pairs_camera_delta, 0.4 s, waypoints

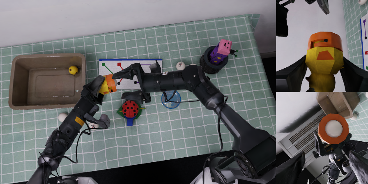R -52 -18 734, -95 10 29, 27 72 63, 77. L -119 -27 783, 52 -79 32, 2 38 92, 58. Camera 1002, 0 -23 -97

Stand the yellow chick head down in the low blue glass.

R: position x=-1 y=-2 z=+1 rotation rx=-0.1 ry=-0.1 rz=+0.5 grip=-1 | L: position x=-2 y=+10 z=-17 rotation rx=+2.4 ry=+7.3 rz=-1.5 grip=-10
